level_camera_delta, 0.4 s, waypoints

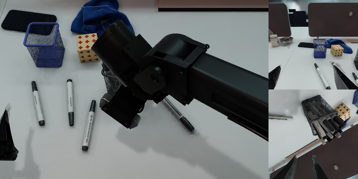R 14 508 365, 2 77 63, -79 -38 48, 29. L -304 528 275, 4 1 100, 100 -1 -4, 88. Camera 687, -2 85 53, 100 2 0

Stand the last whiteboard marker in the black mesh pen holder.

R532523483488551558501 L500500500500500500500
